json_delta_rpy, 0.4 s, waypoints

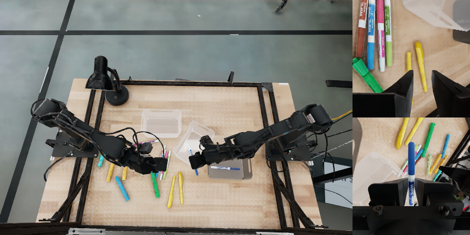R -96 -43 144, 1 68 -74, -42 67 61, 9. L -126 95 128, 1 -58 -81, -14 -80 58, 17. Camera -321 27 1023, 43 0 -90, 2 -100 1

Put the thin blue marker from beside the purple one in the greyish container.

{"right": {"position": {"x": 4.2, "y": -93.5, "z": -17.7}, "rotation": {"roll": -27.2, "pitch": -10.8, "yaw": 34.5}, "grip": 0.00}, "left": {"position": {"x": 25.3, "y": 27.8, "z": -64.5}, "rotation": {"roll": 34.2, "pitch": -0.5, "yaw": -11.2}, "grip": 0.19}}
